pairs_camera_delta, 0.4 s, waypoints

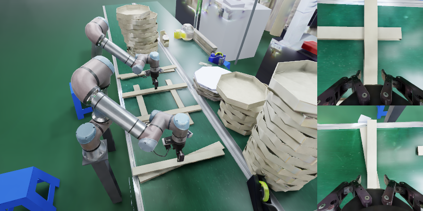R 107 289 1037, 0 72 69, -23 -68 70, 78. L -34 -175 1597, 0 72 69, -27 -67 69, 68. Camera 1047, -1 -72 -69

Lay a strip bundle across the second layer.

R: position x=+26 y=+59 z=+67 rotation rx=+0.0 ry=-0.1 rz=-0.1 grip=+1 | L: position x=-42 y=-107 z=+38 rotation rx=-0.1 ry=-1.0 rz=-1.3 grip=+1
